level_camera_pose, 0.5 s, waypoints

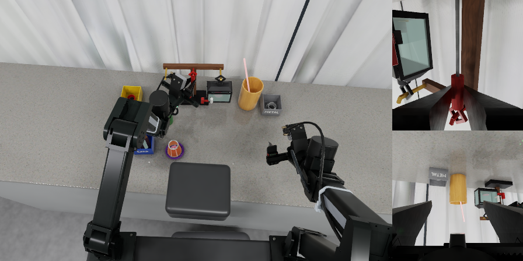R 280 736 326, -15 64 75, -98 0 -20, 83. L -12 767 598, 61 -1 79, -79 0 61, 15. Camera 920, 0 89 45, 100 0 0
R570684332485564575402500480083 L497692399561499579421500561015

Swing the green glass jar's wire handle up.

R570684332485564575402500480084 L493692394562500579421501562034
